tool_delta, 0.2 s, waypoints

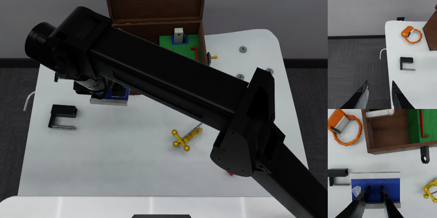R -118 528 302, 2 94 33, 100 0 -7, 25. L -382 449 209, 0 71 71, 100 0 0, 33. Camera 691, 0 90 43, 100 0 0

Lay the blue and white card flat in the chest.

R539535479500500497489 L500500500500500500501
